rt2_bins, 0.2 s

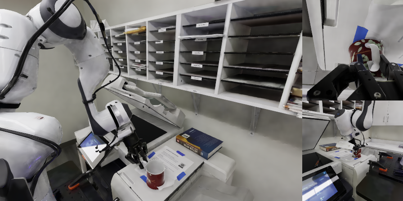R 415 -41 74, 5 -58 -82, 100 9 0, 33. Camera 11 -460 616, 70 63 -34, 67 -74 -1

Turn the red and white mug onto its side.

0 128 128 127 127 128 128 255
